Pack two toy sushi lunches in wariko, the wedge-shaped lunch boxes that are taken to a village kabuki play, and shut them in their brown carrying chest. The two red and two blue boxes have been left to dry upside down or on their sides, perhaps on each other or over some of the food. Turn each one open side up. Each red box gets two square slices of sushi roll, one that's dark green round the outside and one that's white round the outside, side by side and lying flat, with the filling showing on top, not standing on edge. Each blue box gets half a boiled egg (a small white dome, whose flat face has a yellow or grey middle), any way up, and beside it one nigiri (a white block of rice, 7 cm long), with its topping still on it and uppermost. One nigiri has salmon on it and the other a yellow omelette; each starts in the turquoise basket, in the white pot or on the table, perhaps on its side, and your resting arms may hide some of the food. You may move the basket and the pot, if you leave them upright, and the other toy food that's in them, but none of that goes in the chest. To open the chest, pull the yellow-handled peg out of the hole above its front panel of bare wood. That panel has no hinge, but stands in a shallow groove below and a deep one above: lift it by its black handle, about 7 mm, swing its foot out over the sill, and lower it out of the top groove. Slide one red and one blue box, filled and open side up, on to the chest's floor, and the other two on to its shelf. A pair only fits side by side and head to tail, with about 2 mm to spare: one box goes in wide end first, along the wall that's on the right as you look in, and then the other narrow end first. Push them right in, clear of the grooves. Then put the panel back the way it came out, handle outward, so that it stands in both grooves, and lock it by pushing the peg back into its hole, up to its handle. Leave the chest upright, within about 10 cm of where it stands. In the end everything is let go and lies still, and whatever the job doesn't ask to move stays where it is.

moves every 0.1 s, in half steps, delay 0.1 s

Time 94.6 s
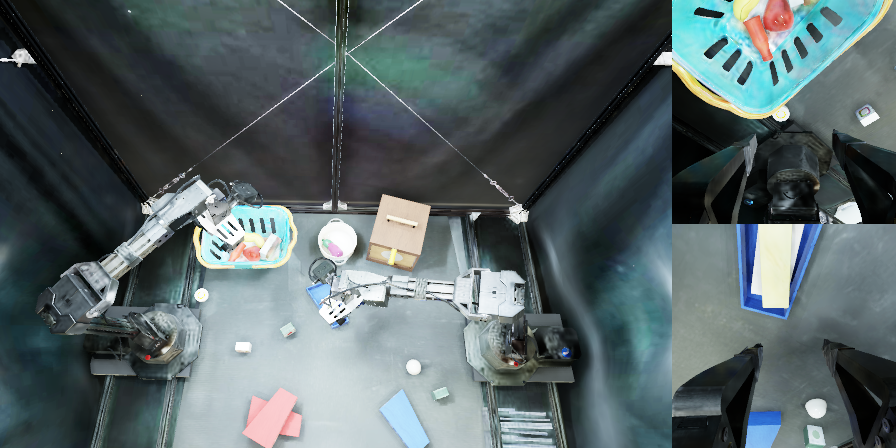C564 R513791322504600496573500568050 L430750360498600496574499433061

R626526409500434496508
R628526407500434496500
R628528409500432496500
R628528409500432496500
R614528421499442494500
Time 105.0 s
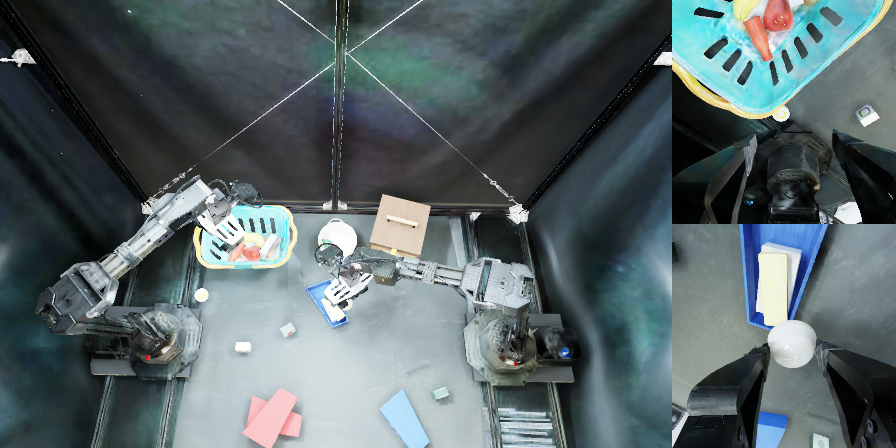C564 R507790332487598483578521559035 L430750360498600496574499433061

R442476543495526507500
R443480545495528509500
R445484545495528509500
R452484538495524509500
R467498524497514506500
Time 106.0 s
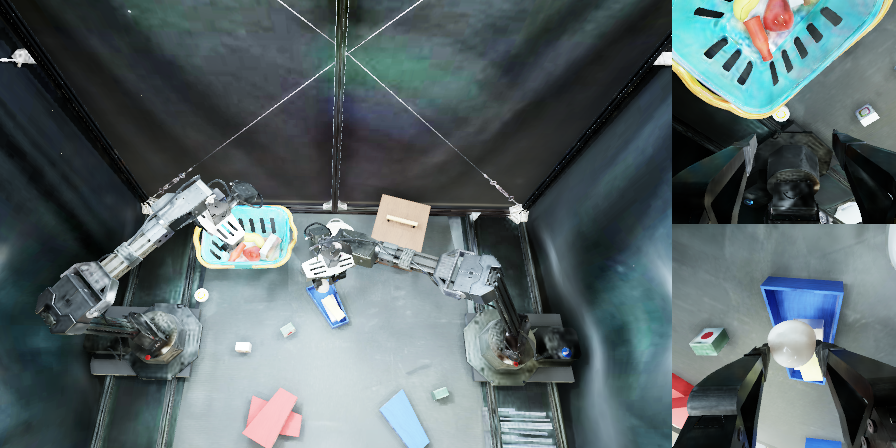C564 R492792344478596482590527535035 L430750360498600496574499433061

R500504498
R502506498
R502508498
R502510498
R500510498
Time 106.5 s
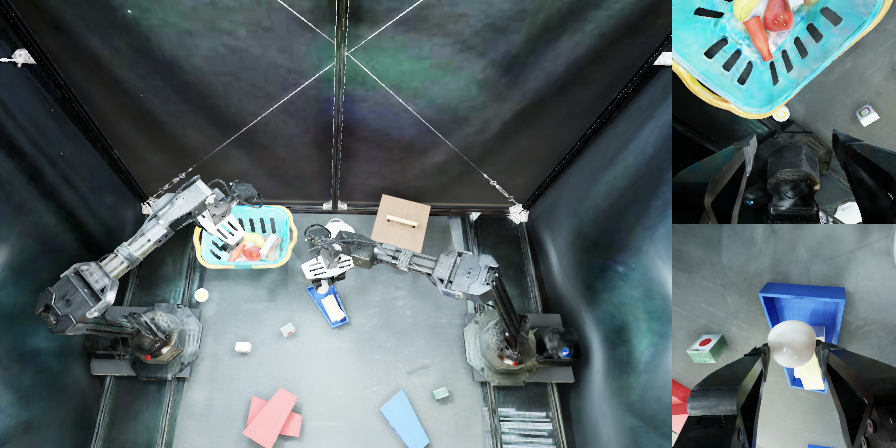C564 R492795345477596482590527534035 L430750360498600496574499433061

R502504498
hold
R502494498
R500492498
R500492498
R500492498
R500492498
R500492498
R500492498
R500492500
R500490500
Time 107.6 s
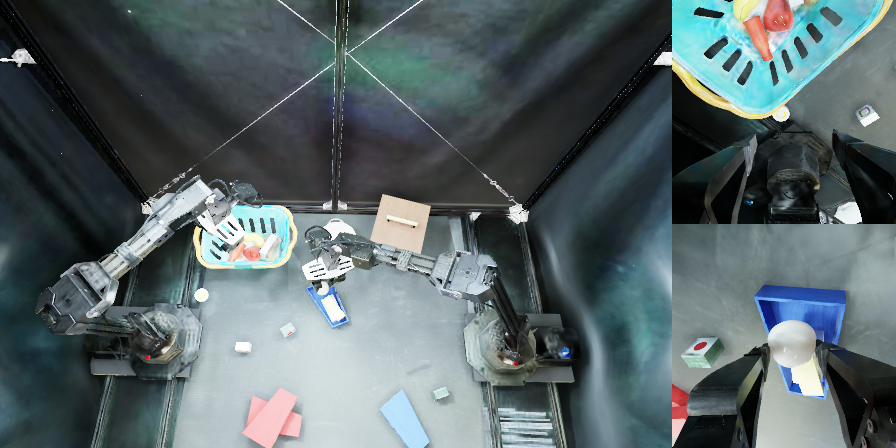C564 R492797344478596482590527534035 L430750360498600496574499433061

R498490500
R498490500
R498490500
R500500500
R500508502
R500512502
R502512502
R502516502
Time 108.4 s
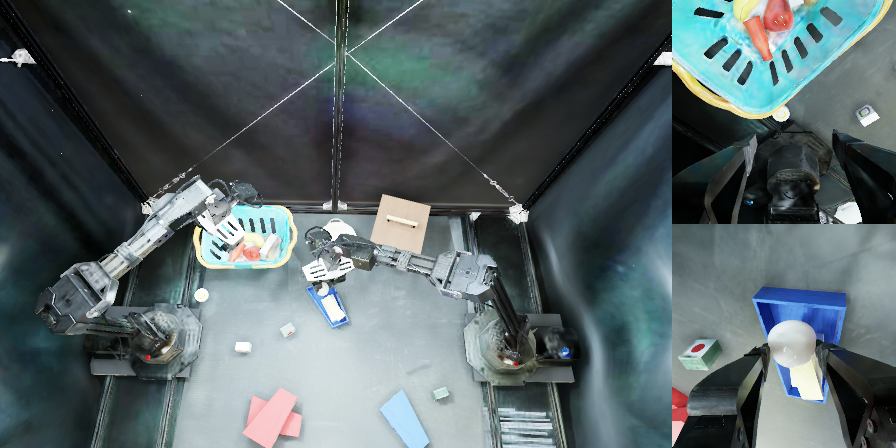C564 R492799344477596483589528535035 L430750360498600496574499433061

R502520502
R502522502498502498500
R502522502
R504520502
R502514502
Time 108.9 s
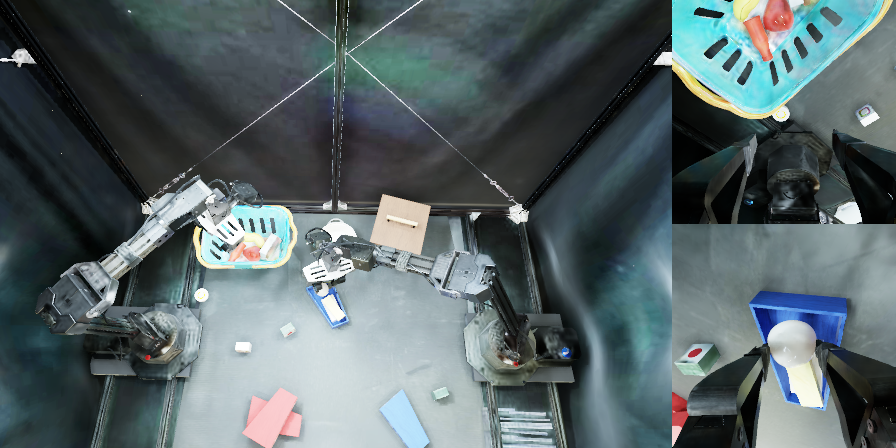C564 R492801344476596482590529534035 L430750360498600496574499433061

R502510502
R504510502
R502510500500500498514
R504510502500500498511
R504510502500500498507
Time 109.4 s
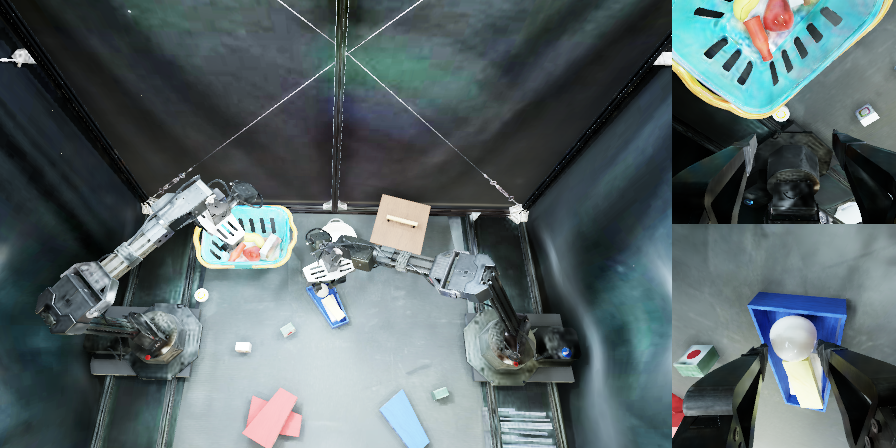C564 R492801345476596482590529534042 L430750360498600496574499433061

R502508502
R502508502
R502508502
R502508502
R502508500
R502506502
R502504502
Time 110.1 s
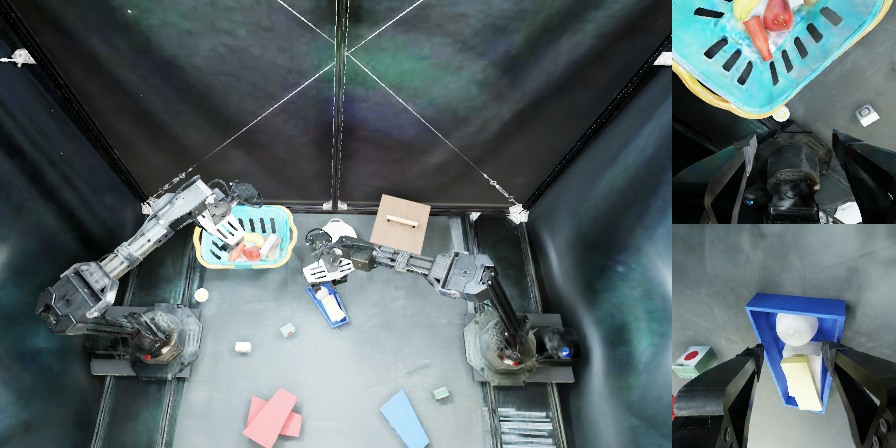C564 R492802345477596482590528534045 L430750360498600496574499433061

R502504502
R502504502
R502504502
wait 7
R500466498
R500432496
R495430454503474506500
R486436417505448511500
R488456381506430515500
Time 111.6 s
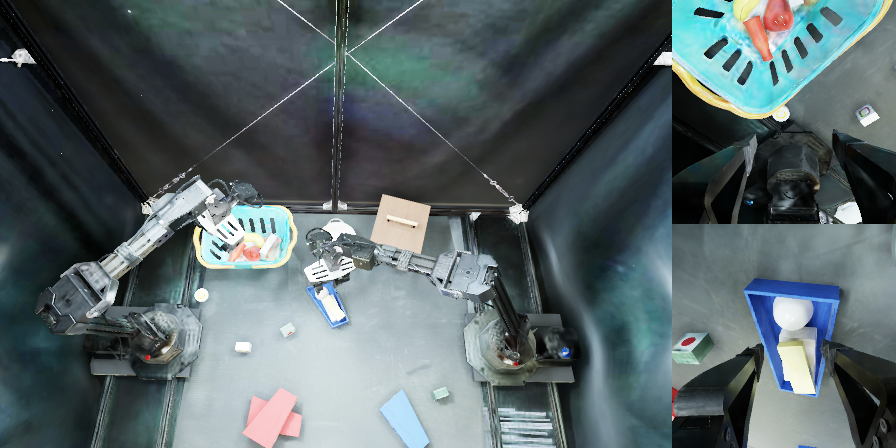C564 R494798342480596480587527541045 L430750360498600496574499433061

R496476358504424514500
R504482359504424516516
R511484366504426516516
R517482371504426516510
R522484373502424516500
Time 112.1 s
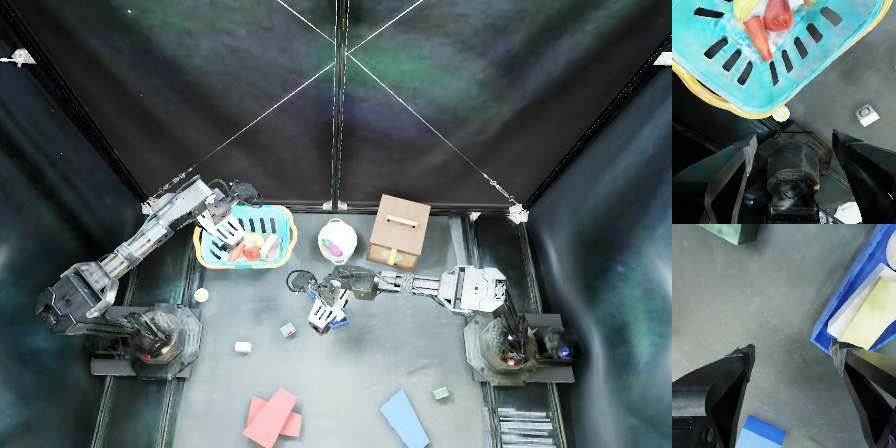C564 R495796315485595473547531582060 L430750360498600496574499433061

R528486374500424518500
R532486376500426518500
R540488379498426518500
R544488378498426518500
R551490383496426519500
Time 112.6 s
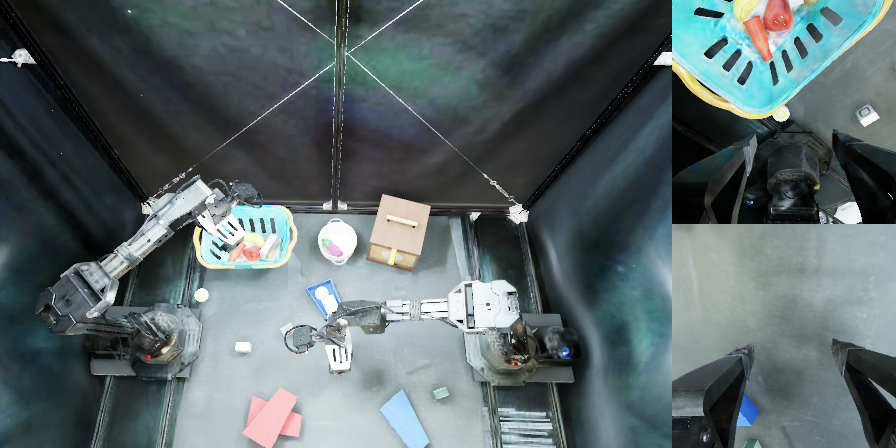C564 R503796289492594466489533594061 L430750360498600496574499433061

R554490387496426519500
R560492390496426517500
R564490392494428519500
R571492397494426519500
R573492401492428519500
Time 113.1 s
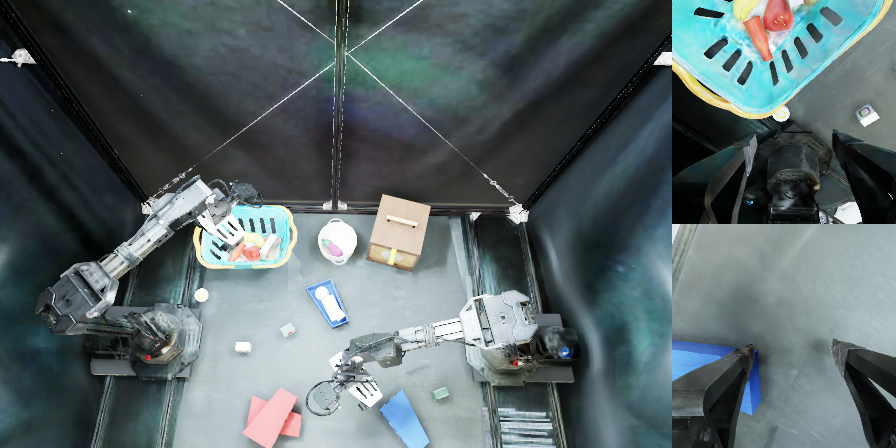C564 R516797267501592462436530571061 L430750360498600496574499433061

R578494407492428517500
R580494410490428517500
R585494416490426517500
R590496421488428517500
R594496425488428517500
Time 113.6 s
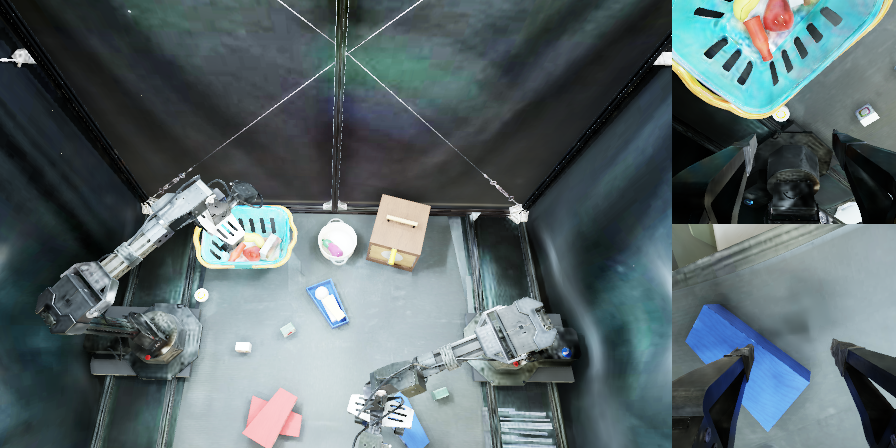C564 R533797250511591459405521521061 L430750360498600496574499433061

R597496431488428517500
R599498436486428516500
R600500440486428516500
R591500453487438512500
R582498460489448509500
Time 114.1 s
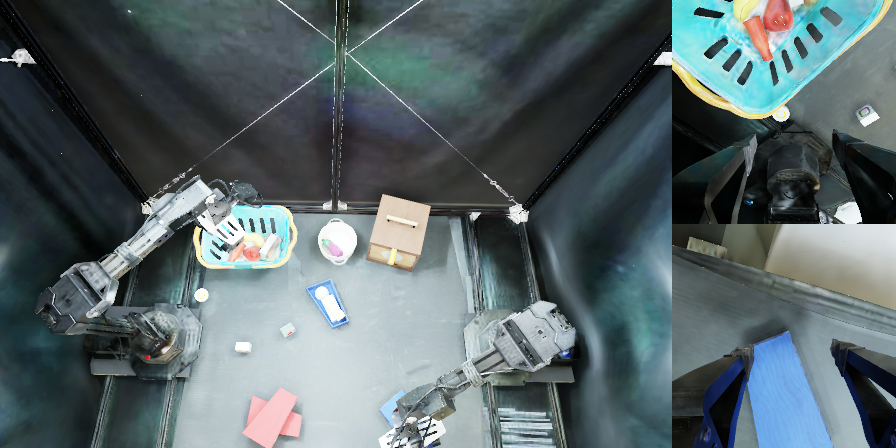C564 R553798237521589460407506465061 L430750360498600496574499433061

R552498476493470505500
R529496487496488500500
R513498492
R509496495
R509498495
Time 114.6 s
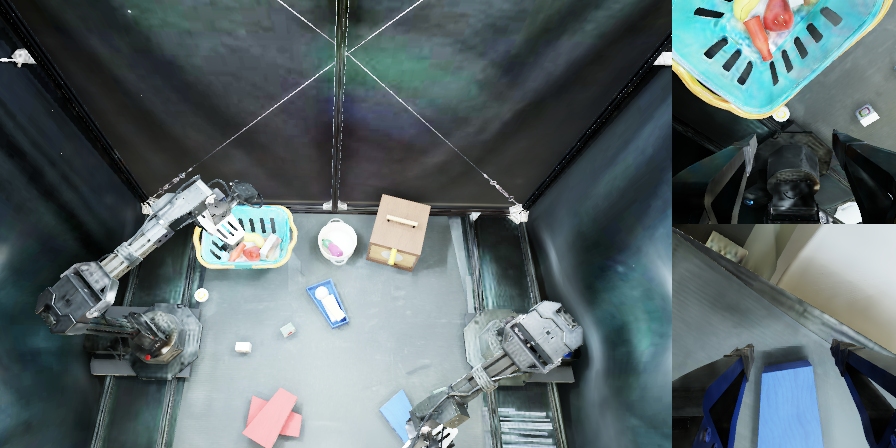C564 R561798234524589460414501449061 L430750360498600496574499433061

R507498495
R509498495
R507498495
R507498495
R507498495
R507498495
R507498495
R507498495
R508498497
R506498499
R504500500
hold
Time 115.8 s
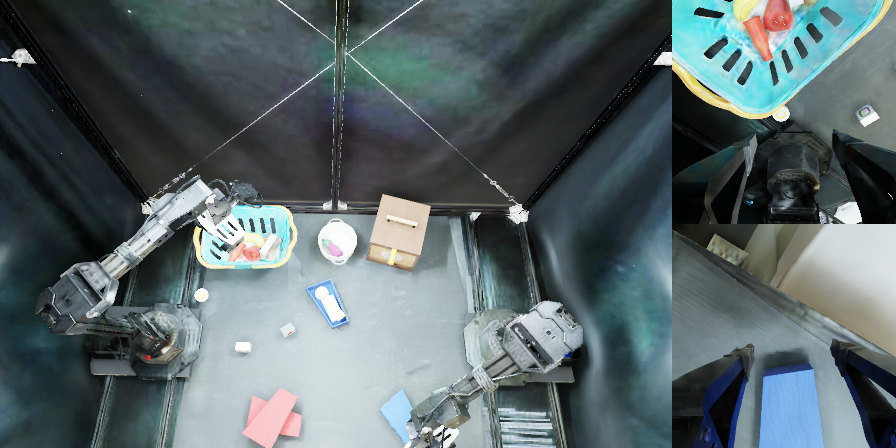C564 R561798234525588460414501449061 L430750360498600496574499433061

hold
R502514500
R504528500
R504540500
R506546501
R504538502
R506532501
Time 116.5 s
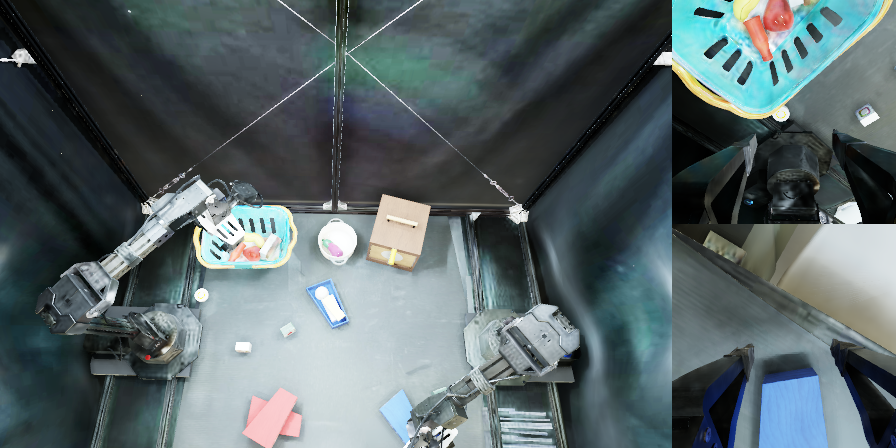C564 R561803234524588459414500449061 L430750360498600496574499433061

R506528501
R504526502
R506526501
R506526501504498498500
R506524503
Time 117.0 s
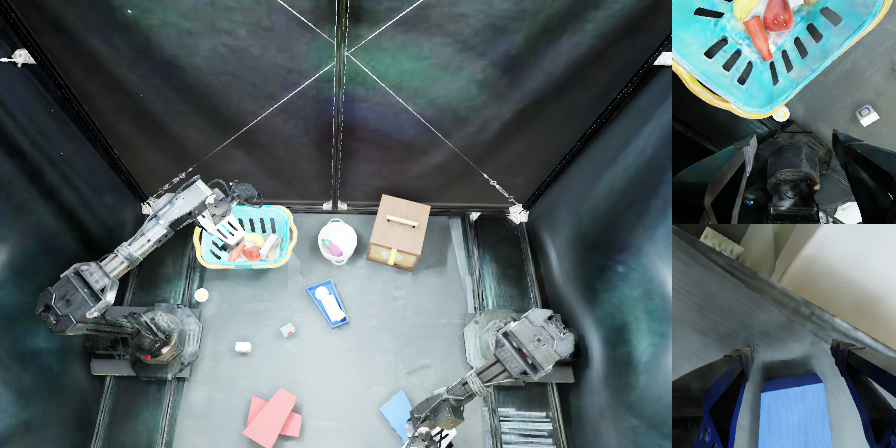C564 R562807234524588459414500449061 L430750360498600496574499433061

R504516504
R502512504
R502508502
R502504502500498500500
R500504502
R502504502
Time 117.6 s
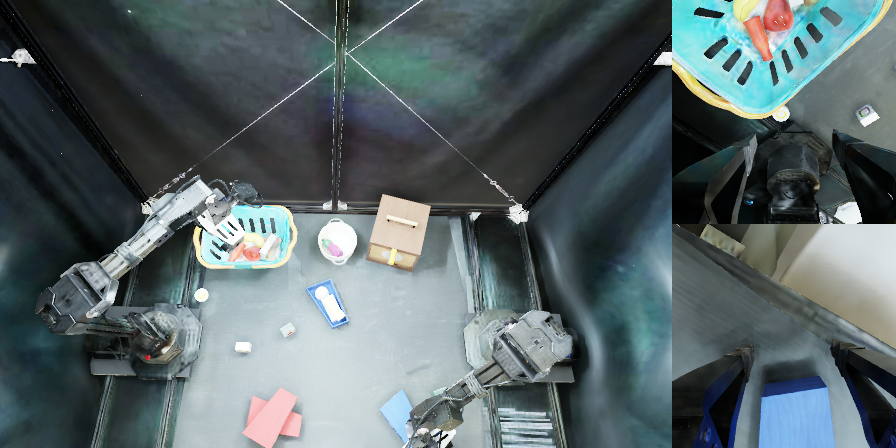C564 R562808234524588460414500449061 L430750360498600496574499433061

R500504502
R500504502
R500504502
R500504502
R500504502
R500504502
R500504502
R500504502
hold
R500504502
R500504502
R500504502
R493504511
R490506521
R485506530
R480506535
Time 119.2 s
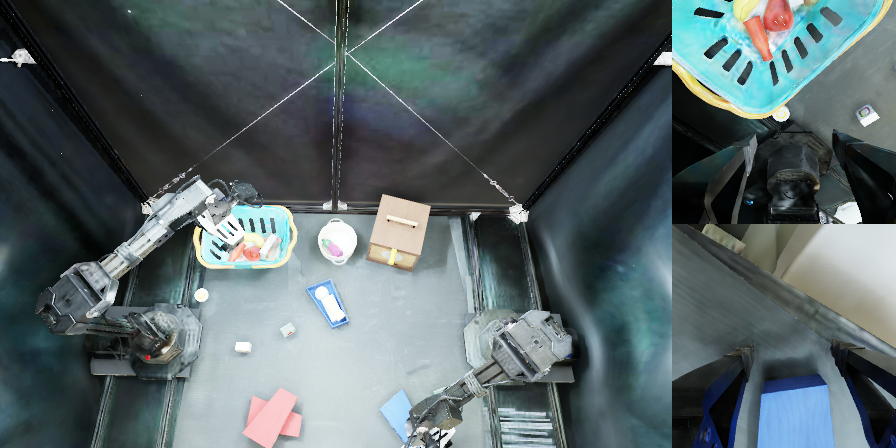C564 R561809235524588460415499447061 L430750360498600496574499433061

R482506534
R482508532
R482506532
R482508534
R487506524
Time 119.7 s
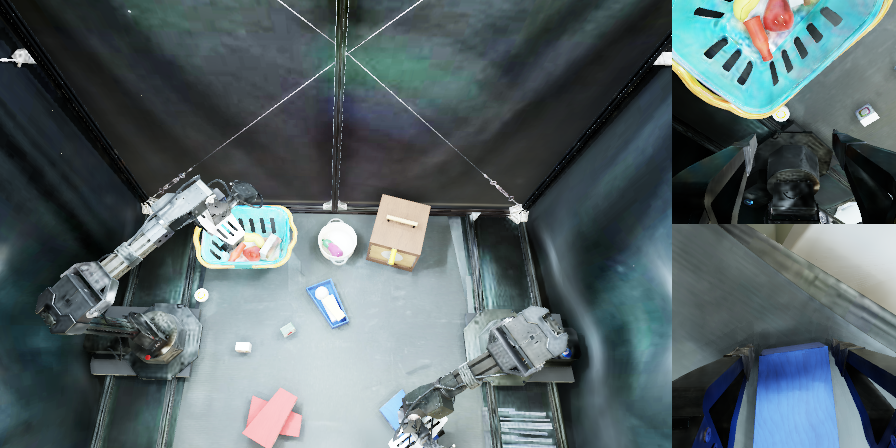C564 R558809241524588460415499448061 L430750360498600496574499433061

R491506513
R497504506
R498506504
R498504504
R498504504
R498504504502500498492
R498504504502500498492
R498504504502500498484
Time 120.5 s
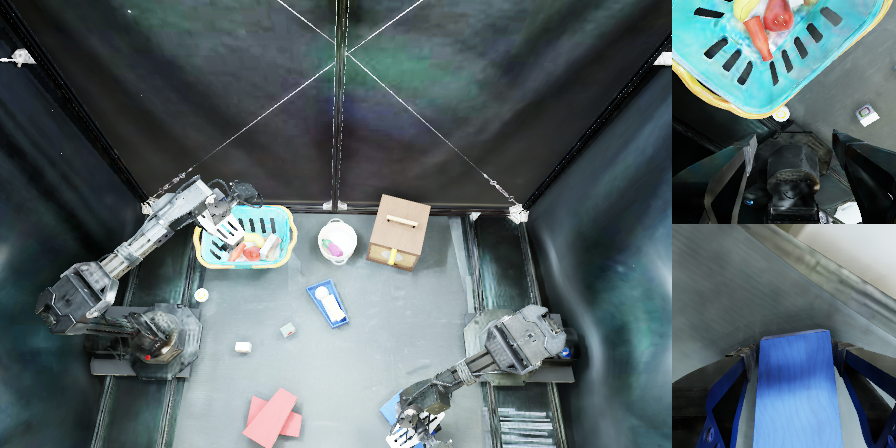C564 R557809243524588460415500448057 L430750360498600496574499433062

R496504502500500498484
R496504502500502500484
R496502502500502500492
R494504503502502500492
R496476502502502498492
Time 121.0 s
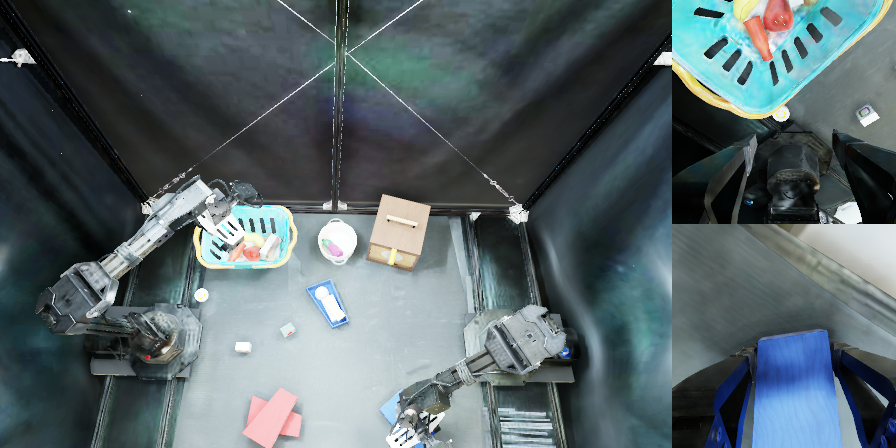C564 R557809243525588460415500448052 L430750360498600496574499433062

R496450502
R490426515500504502490
R483416526498510504490
R474436571498524504490
R470460610498536502490
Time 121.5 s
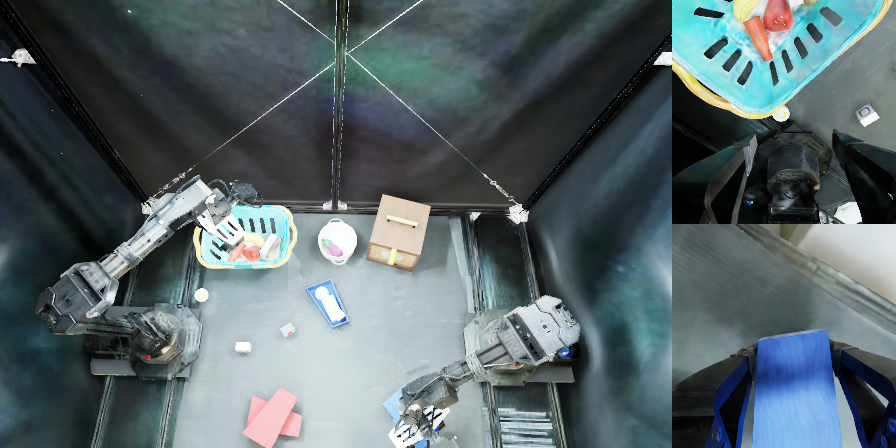C564 R557799246524588460413501450052 L430750360498600496574499433062

R484484639500546500490
R498494645502550500490
R518498637500550500490
R529500632500550500490
R540508620500550500490
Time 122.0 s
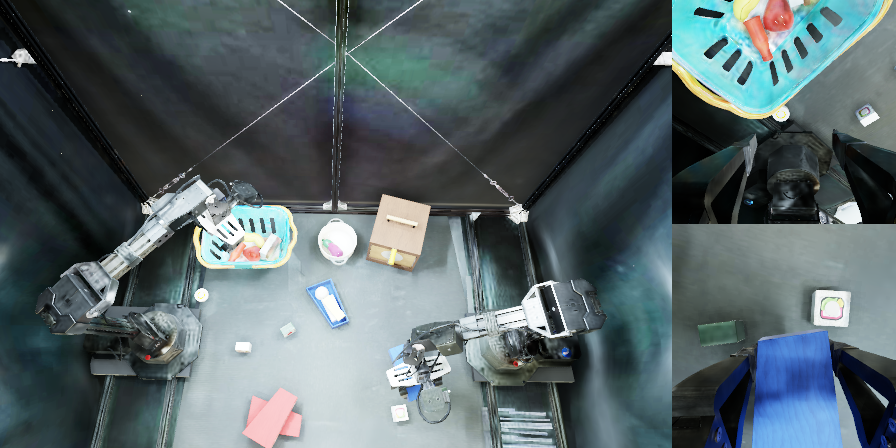C564 R556795274509588454402500482052 L430750360498600496574499433062

R549516609500550500490
R543536578500540498490
R532552553500528498490
R517540524500514498490
R509524509500508496490
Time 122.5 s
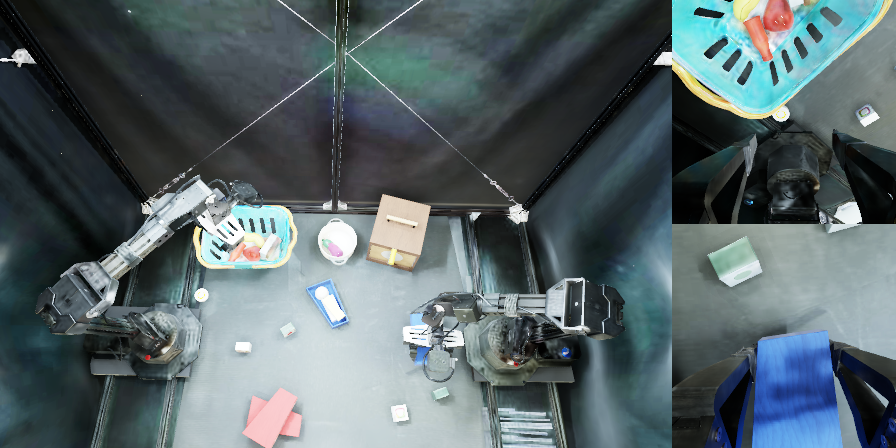C564 R563800293494589454401499511052 L430750360498600496574499433062

R506512501
R504508502
R504508502
R504508502
R504506502
R504506502
R504506502
R504506502
R504506502
R504506502
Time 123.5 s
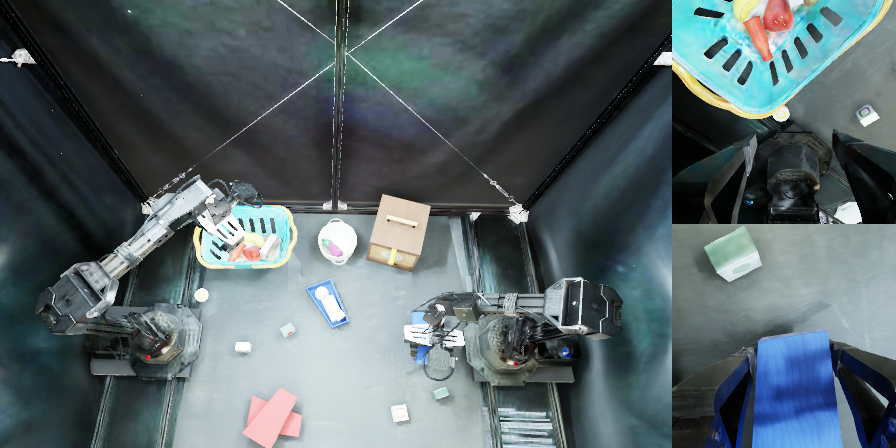C564 R563801293493589454401499513052 L430750360498600496574499433062

R504506500
R502504500
hold
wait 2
R500514500
R500526502
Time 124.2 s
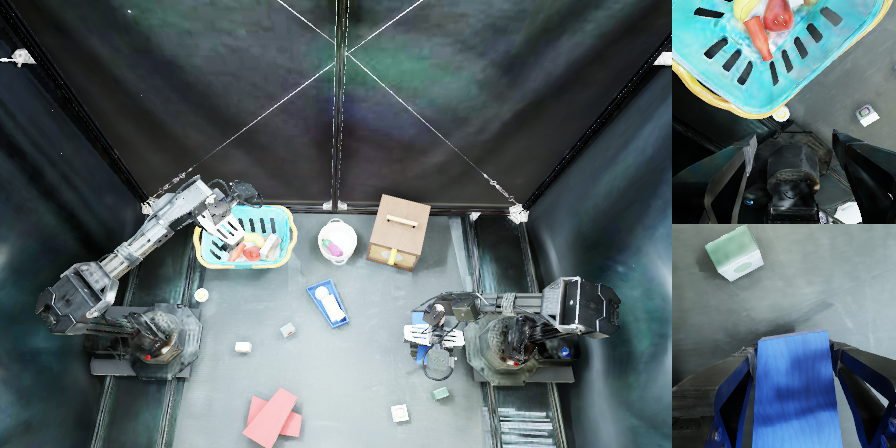C564 R564802293494589454401501513052 L430750360498600496574499433062

R500524502
R502522500
R502518500
R502518500
R502518500498498498490
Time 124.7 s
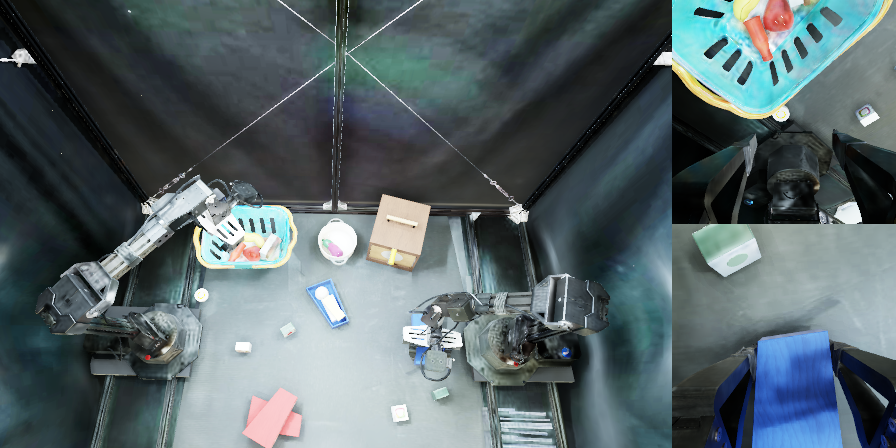C564 R564807293494589454401501514052 L430750360498600496574499433062

R502518500
R500512500
R500506500
hold
R500502502502500502490
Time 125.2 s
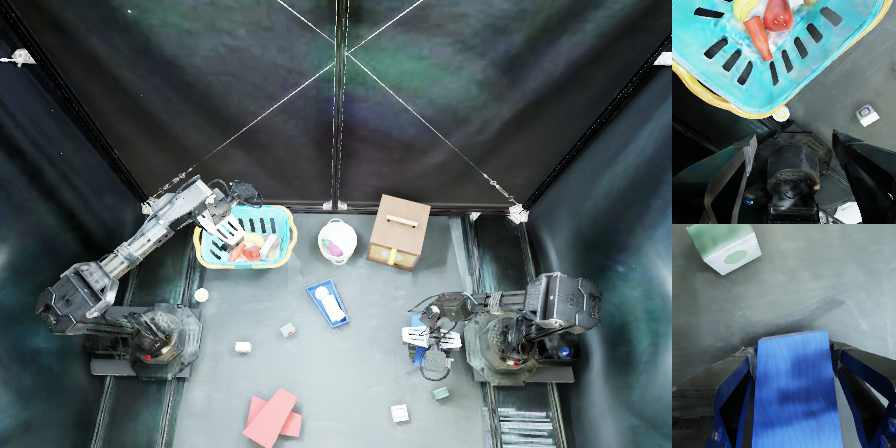C564 R564809293495588453401502513052 L430750360498600496574499433062

R498498502
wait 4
R498500502502500502514
R498500500500500502510
R500500498500500502508
hold
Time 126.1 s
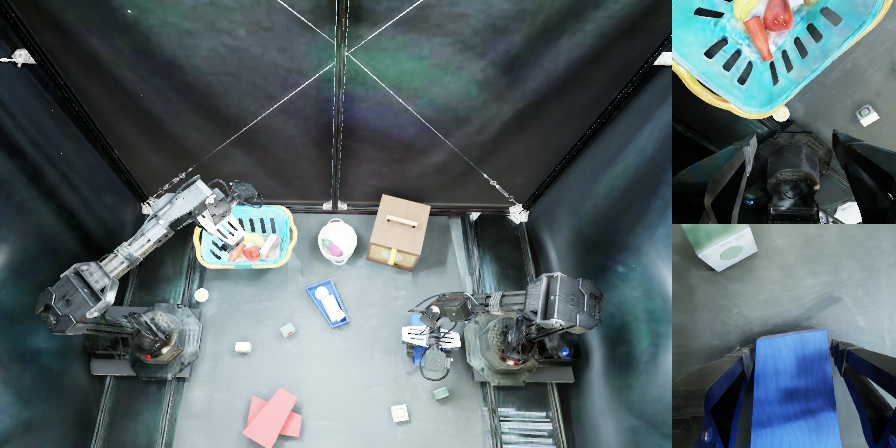C564 R564809294494589454401500514060 L430750360498600496574499433062

hold
hold
hold
hold
hold
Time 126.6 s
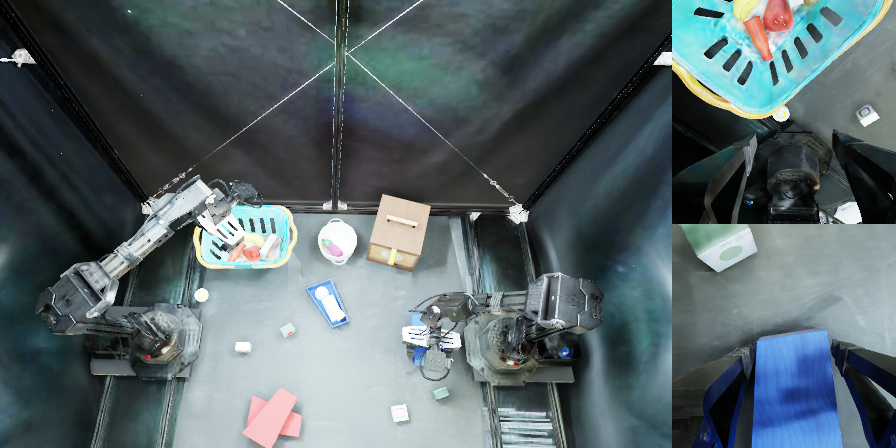C564 R564809294493589454401500515061 L430750360498600496574499433062

hold
hold
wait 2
R500500502514498498500
R500500504528496497500
R500500502538494498500
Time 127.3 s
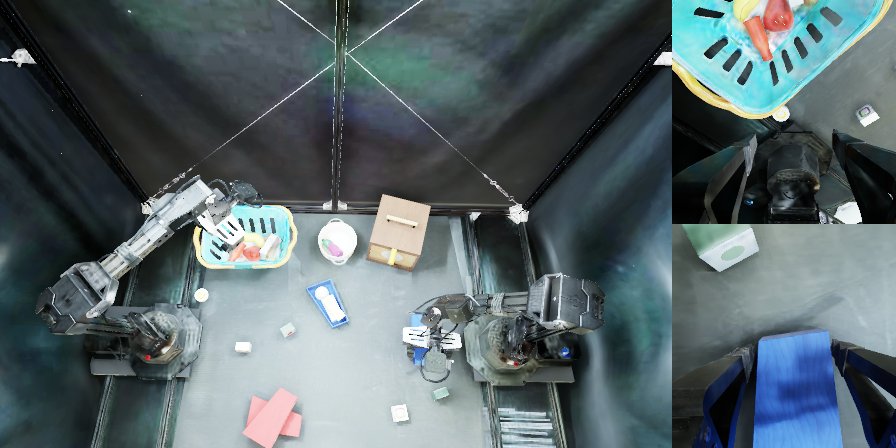C564 R564809294495590458401501514061 L430750360498600496574499433062

R498500504540492499500
R496500504542492499500
R493498507544492501500
R491498507544492501500
R485494508545490503500
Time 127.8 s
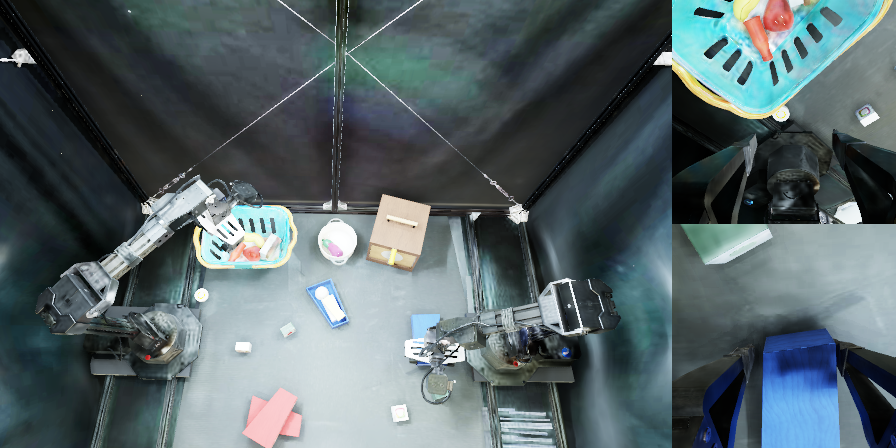C564 R566810294500599487401502511061 L430750360498600496574499433062

R483494506544490501500
R484496504544490501500
R486496504542490501500
R486496504542492501500
R486496504542492499500
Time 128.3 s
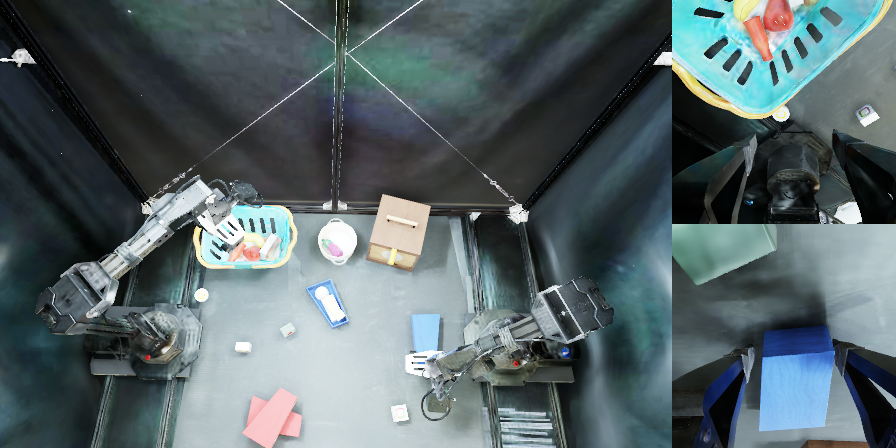C564 R566810296502598520400500506061 L430750360498600496574499433062

R486496502542492499500
R484496500526494501500
R486496500512496503500
R486496498
R488498497
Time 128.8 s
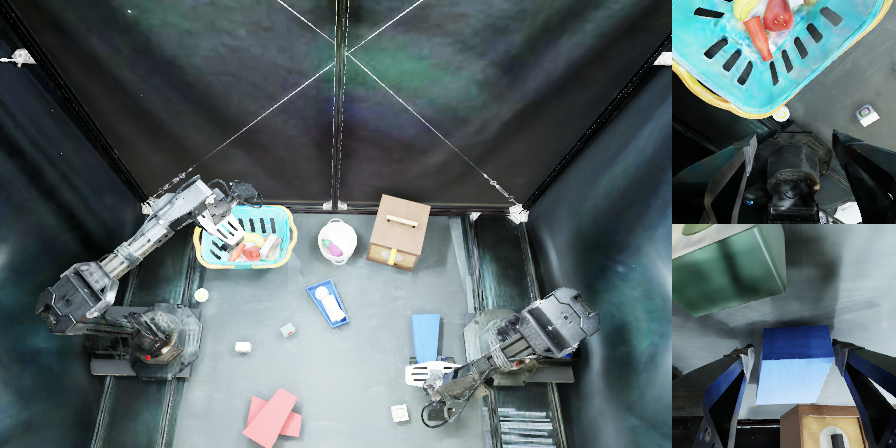C564 R566810297502591541400501502061 L430750360498600496574499433062

R487500495
R488500497
R490500497
R487498495
R490498497
R487498495
R487498495
R487498495
R487498495
R490498497
R492500499
R494500499
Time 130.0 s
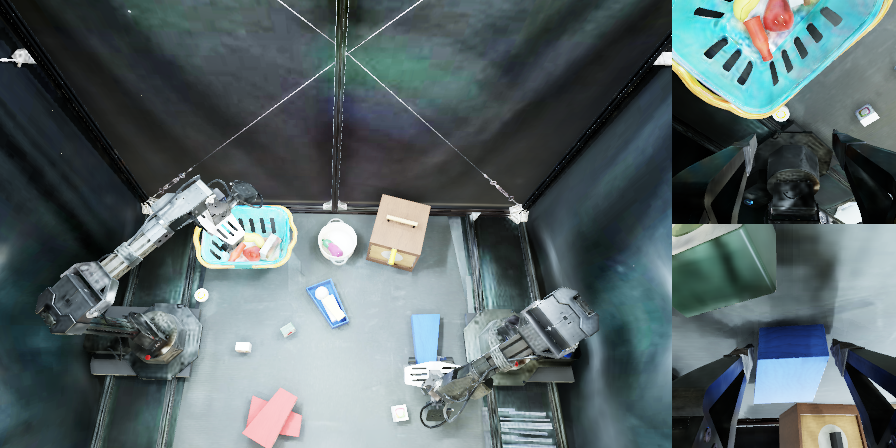C564 R565810296502591541400501503061 L430750360498600496574499433062

R496500498
R496500498
R496500498
R496500498
R496500498
R496500498
R496500498
R496500498
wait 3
R498500500500500500492
R500500500500500500492
R500500500500500500484
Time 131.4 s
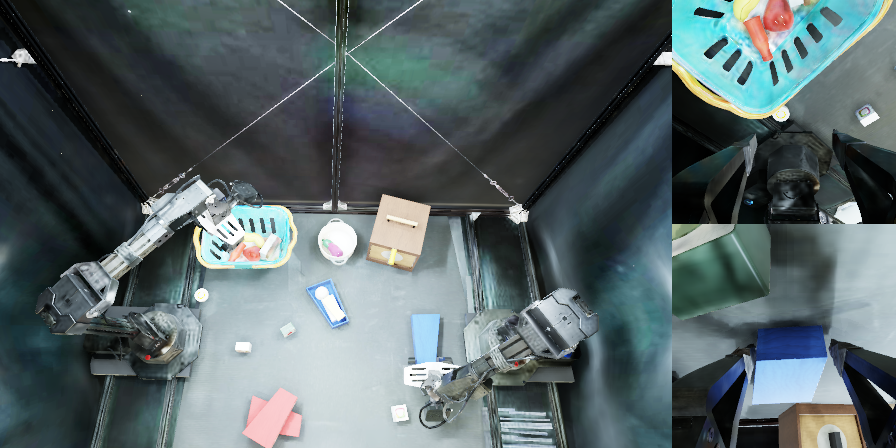C564 R565810296501591541400500503057 L430750360498600496574499433062

R500500500500500500484
R500500500500500500484
R500500500500500500492
R500500500500500500492
R500470500500500500492
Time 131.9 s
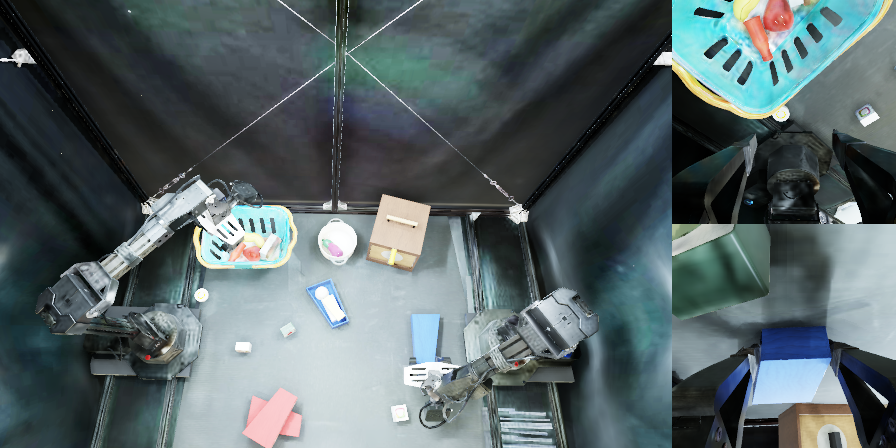C564 R565810296501591541400500503052 L430750360498600496574499433062

R498440502
R498422496492506501490
R495422491484510502490
R490446483474518505490
R488470479466522506490
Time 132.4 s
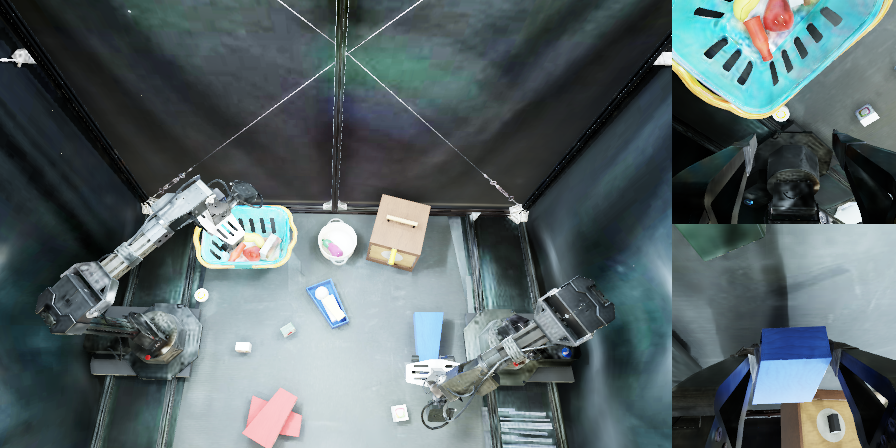C564 R564798295502593536400500506052 L430750360498600496574499433062

R481482476463524508490
R473482473461526511490
R467478474461526514490
R461472474462524516490
R455466477462524520490
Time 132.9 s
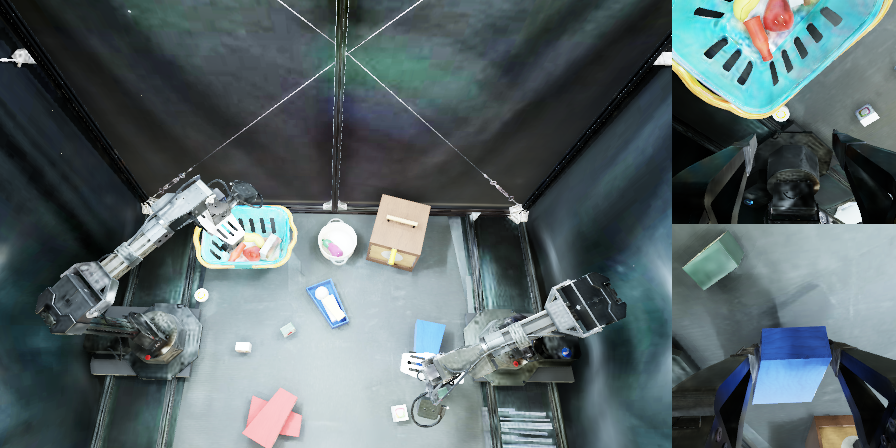C564 R560794289500599510403498524052 L430750360498600496574499433062

R452462481464524522490
R446458486465524524490
R443452490467524526490
R439446495467526528490
R437442499469526530490
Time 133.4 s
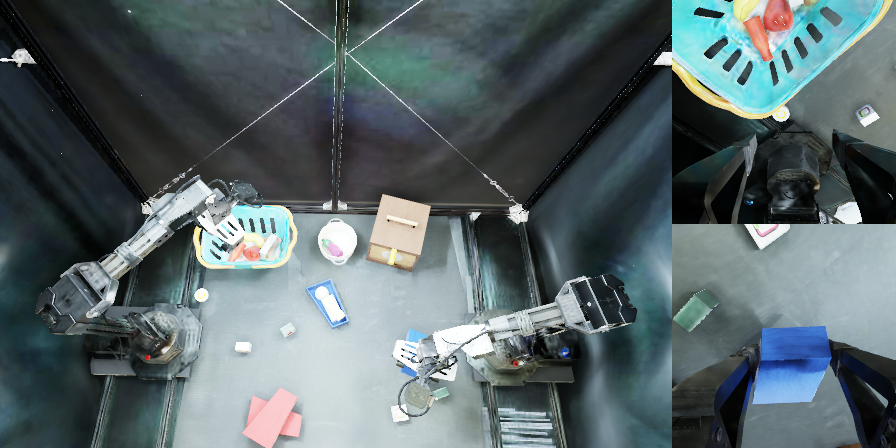C564 R550787286485598486409492542052 L430750360498600496574499433062

R436436507471526531490
R437430513474526533490
R434432520476526533490
R432432522478528533490
R428438524478530533490
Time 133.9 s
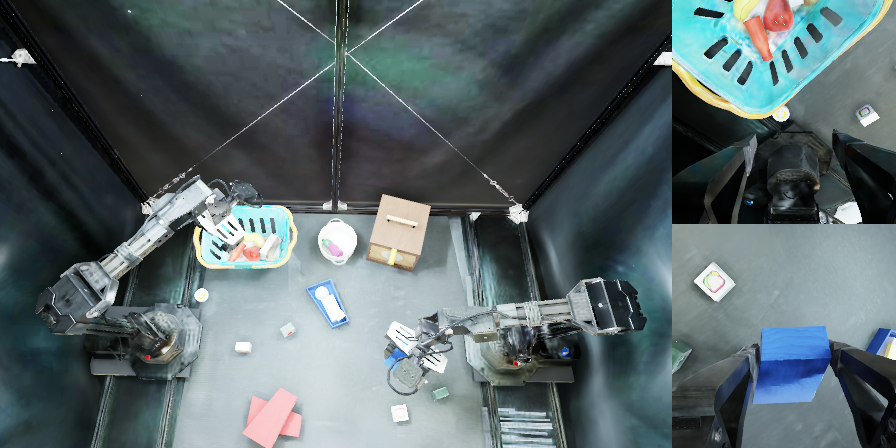C564 R537775288461588473422484560052 L430750360498600496574499433062

R426442525480532535490
R422450521482534534490
R418458519482534532490
R415476516483536528490
R413488512483540526490
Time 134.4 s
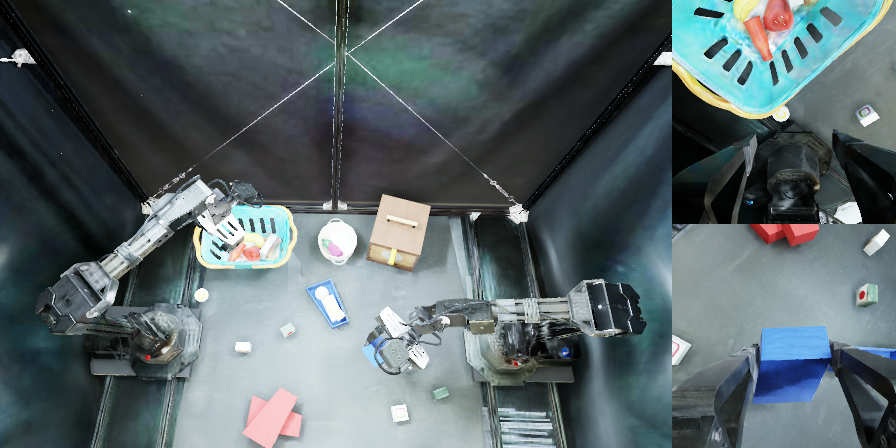C564 R521766292437573474442478578052 L430750360498600496574499433062

R414498508485540524490
R415504500485538524490
R422510501485538524490
R428510502487538526490
R436508503487538528490
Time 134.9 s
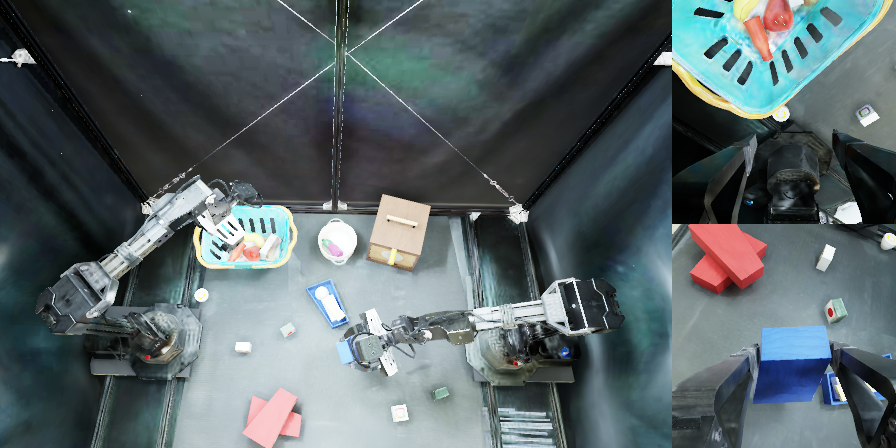C564 R504769294421560488471480594052 L430750360498600496574499433062

R442510505487538528490
R450510506489538527490
R458510507491536527490
R472502505494524521490
R479500506495524523490
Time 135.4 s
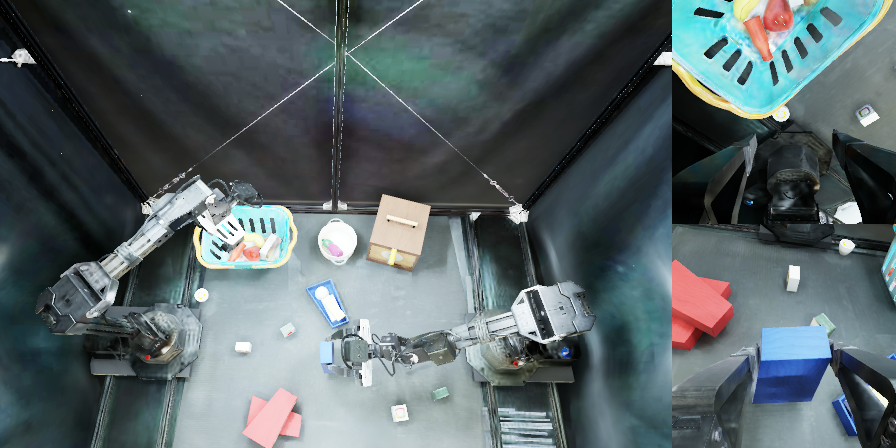C564 R493773295411545507501486599052 L430750360498600496574499433062

R479500506495526527490
R484498504496520521490
R490496501497520525490
R493494505495526531490
R498494500498528536490
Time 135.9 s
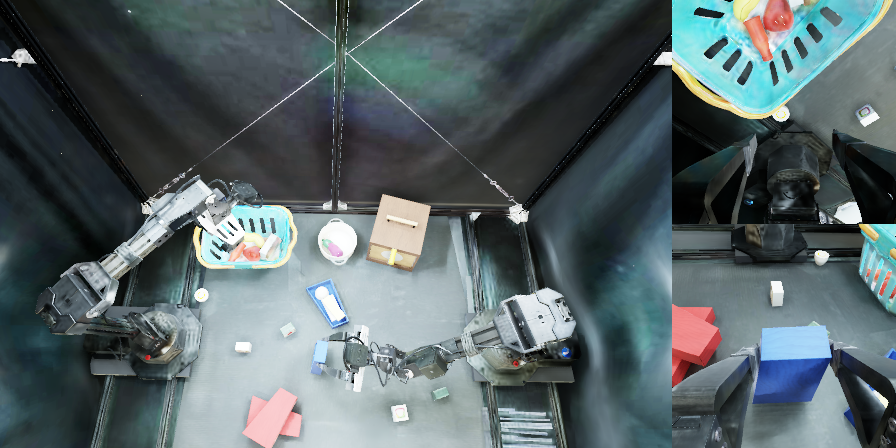C564 R490775296408531522520492598052 L430750360498600496574499433062

R506492495498526538490
R509488495500522536490
R514484496502518534490
R512482499501514528490
R508484497502508518490
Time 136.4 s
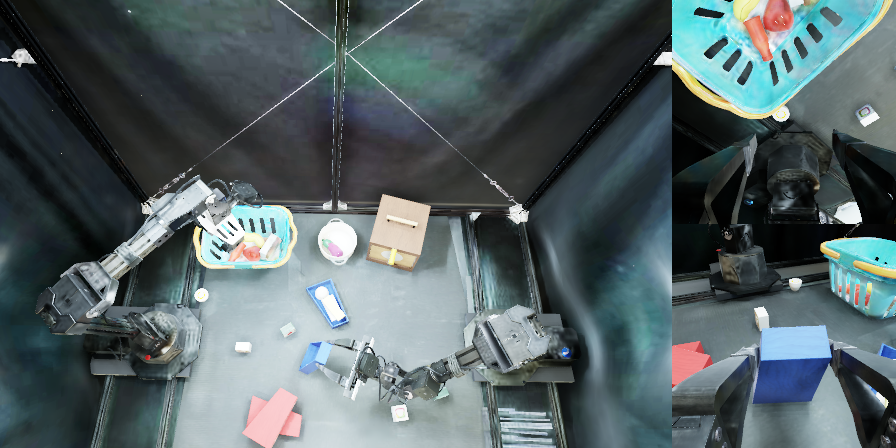C564 R491776296408510538538499593052 L430750360498600496574499433062

R504486498501504510490
R500486500501500506490
R498488500
R500486500
R500488502
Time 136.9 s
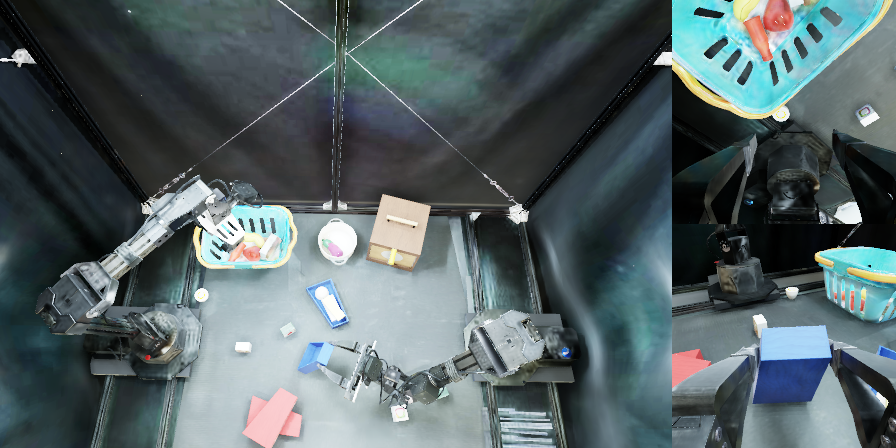C564 R492775296408505540540500592052 L430750360498600496574499433062

R500488502
R500488502
R500488502
R500488502
R500488502
R500490502
R500494502
R500494500
R500494500
R500492500
R500494502
R500494502
R500494500
R500494500
R500494500
R500494500
R500494502
R504518500498500500508
R510544497498498496500
